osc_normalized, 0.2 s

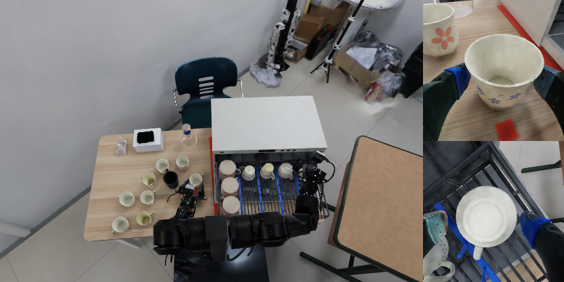R 313 -467 131, 40 -32 -86, -63 -78 0, 72. L 333 92 43, 93 -32 -17, -33 -95 0, 63. Camera -129 16 1263, 50 -2 -87, -7 -100 -2

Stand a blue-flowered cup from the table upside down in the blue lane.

[0.000, 0.002, 0.007, -0.004, -0.003, 0.000, -0.59, 0.000, 0.000, 0.000, 0.000, 0.000, 0.000, 0.51]
